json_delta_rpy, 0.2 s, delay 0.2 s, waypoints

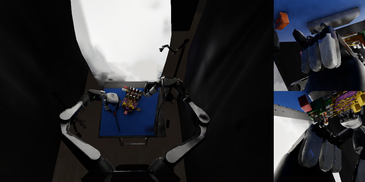R 460 -87 188, -44 90 -5, -79 -36 50, 0, tips 47 86 62, 48 60 67, 27 75 4, 40 74 -11, 54 71 -26. L 411 151 39, -74 -25 -62, 32 -95 0, 30, tips 29 -103 72, 28 -49 74, 13 -73 13, 26 -76 -3, 41 -77 -14. Camera -139 -24 1206, 53 0 -85, 0 -100 0

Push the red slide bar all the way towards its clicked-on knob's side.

{"right": {"position": {"x": 9.9, "y": -25.0, "z": -30.0}, "rotation": {"roll": -0.2, "pitch": 12.7, "yaw": -12.4}, "index": {"index_x": 0.1, "index_y": -0.9, "index_z": 0.4}}, "left": {"position": {"x": 0.2, "y": 0.0, "z": 0.2}, "rotation": {"roll": 0.0, "pitch": 0.0, "yaw": 0.2}, "grip": 0.37, "thumb": {"thumb_x": 0.2, "thumb_y": 1.0, "thumb_z": -0.2}, "index": {"index_x": -0.1, "index_y": -0.7, "index_z": -0.2}, "middle": {"middle_x": -0.1, "middle_y": 0.0, "middle_z": -0.1}}}
